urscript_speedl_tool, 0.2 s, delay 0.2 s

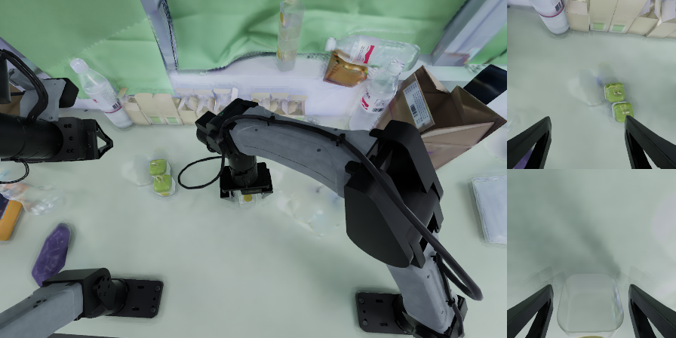R -24 524 187, 4 98 -18, 100 -2 10, 71. L -325 349 231, -2 87 49, 100 -1 5, 71. Camera 548, -2 89 45, 100 2 0

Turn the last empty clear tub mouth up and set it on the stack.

speedl(in_tool([0.000, 0.000, 0.000, 0.00, 0.00, 0.00]), a=5) # right
rq_move(157) # right
speedl(in_tool([0.000, 0.000, 0.000, 0.00, 0.00, 0.00]), a=5) # left
rq_move(68) # left
